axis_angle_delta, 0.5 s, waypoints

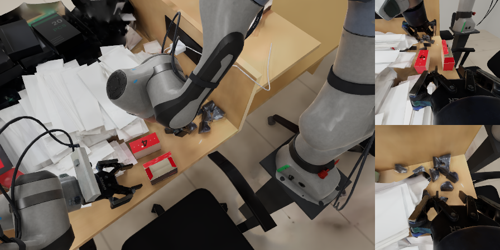R 332 -215 61, -8 -46 -88, -99 17 0, 66. L 262 12 68, -13 -85 -50, -99 15 0, 68. Camera -7 18 810, 38 -29 -88, -59 -80 1

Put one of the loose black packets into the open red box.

right position: -0.2 -1.2 -1.8; rotation: -0.87 -0.35 0.36 0.2; gripper: 6.5
left position: -1.0 -1.0 -1.6; rotation: -0.04 -0.27 0.96 0.9; gripper: 6.8
